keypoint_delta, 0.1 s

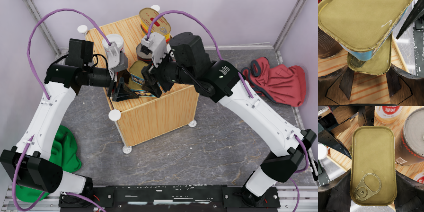R -49 588 434, -78 46 43, 49 1 87, 53. L -98 642 441, 93 35 10, 11 -1 -99, 50. Camera 961, -3 86 50, 100 3 0

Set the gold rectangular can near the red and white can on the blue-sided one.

R495502502508496518490495486 L500500500499500514502500485
